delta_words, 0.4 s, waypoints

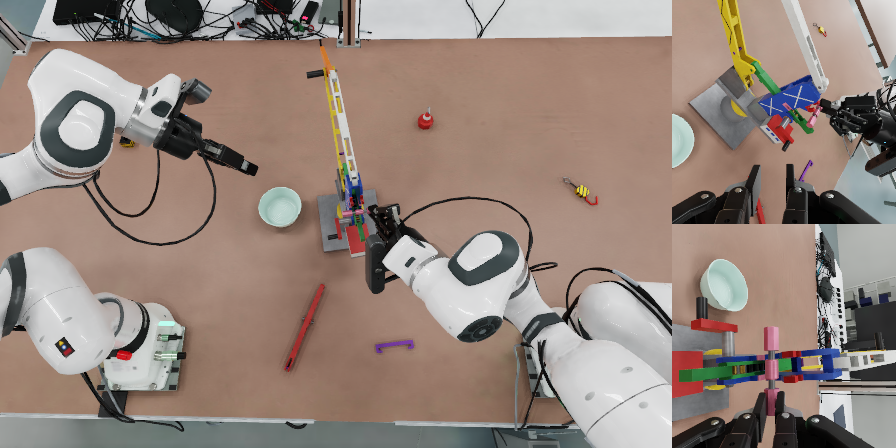R 63 799 353, -41 47 78, -4 -87 50, 13. L -191 688 401, 73 68 -10, 56 -66 -50, 24. Camera 1060, -2 93 38, 100 3 0

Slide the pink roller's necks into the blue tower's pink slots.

R down 20 away 2 tipaway 1 ccw 2 tipright 2 close 13 L right 0 tipaway 0 open 1
